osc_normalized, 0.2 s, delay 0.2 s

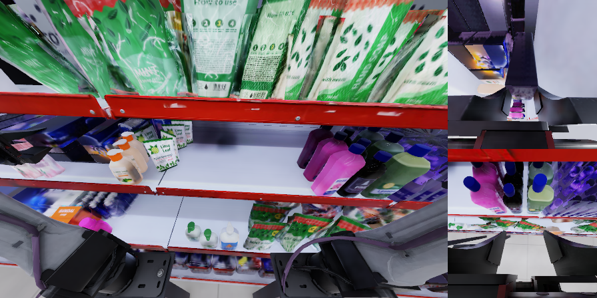R 103 -513 213, 83 0 -56, -1 -100 -1, 87. L 277 552 202, 99 -12 1, -1 -2 100, 45. Camera -55 4 417, 79 -1 -61, 0 -100 1

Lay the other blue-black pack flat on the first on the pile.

[0.000, 0.000, 0.000, 0.000, 0.000, 0.000, -1.00, 0.038, 0.007, -0.004, -0.002, -0.002, -0.004, 1.00]
